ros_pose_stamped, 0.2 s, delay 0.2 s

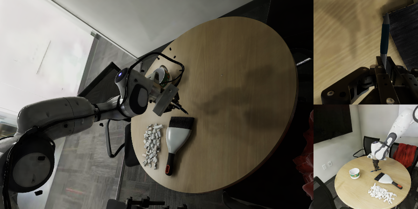R 651 -63 70, 2 -1 -100, -77 64 -2, 10. Camera 282 -629 757, 38 67 -64, 12 -72 -68
pose: {position: {x: 0.6506, y: -0.0629, z: 0.0705}, orientation: {x: -0.422, y: 0.906, z: -0.007, w: 0.006}}
gripper: {position: 0.0104}

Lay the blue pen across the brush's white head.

pose: {position: {x: 0.5002, y: -0.0253, z: 0.0861}, orientation: {x: -0.653, y: 0.757, z: 0.000, w: -0.001}}
gripper: {position: 0.0005}
